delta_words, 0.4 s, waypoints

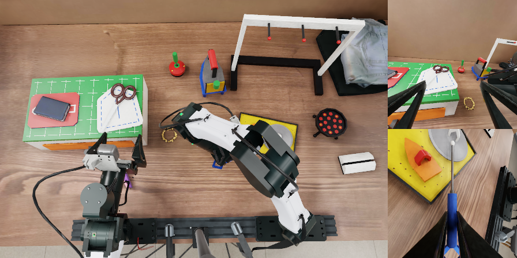R 123 854 199, 61 78 -13, 41 -45 -79, 16. L -193 708 212, 11 6 99, 99 -13 -11, 95. Camera 903, 0 95 32, 100 0 0

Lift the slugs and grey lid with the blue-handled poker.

R right 7 near 3 tipnear 1 ccw 2 tipright 1 close 16 L tipaway 0
